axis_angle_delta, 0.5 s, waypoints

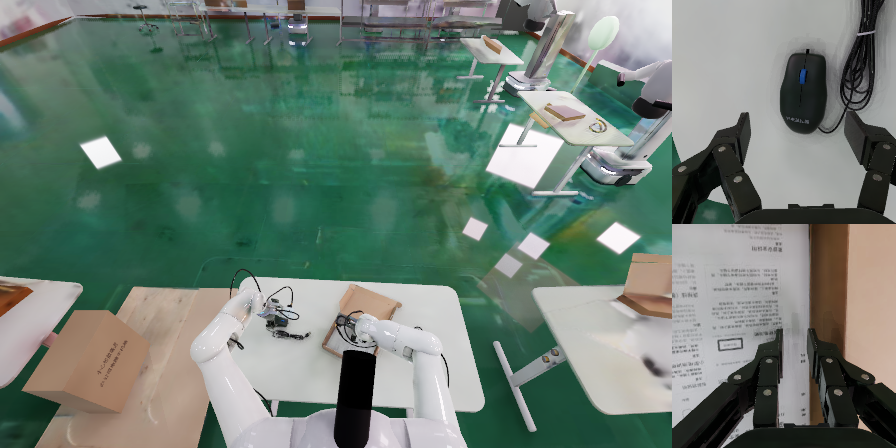R 511 -69 43, 39 4 -92, 84 -43 33, 19. L 539 308 112, 30 -6 -95, -95 9 -30, 75. Camera -68 36 1406, 68 0 -73, 0 -100 1

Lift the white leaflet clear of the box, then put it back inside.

right position: 0.0 0.1 -0.4; rotation: -0.66 -0.75 0.06 0.6; gripper: 1.9
left position: 0.4 1.7 -0.6; rotation: 0.28 -0.18 -0.94 4.6; gripper: 7.6
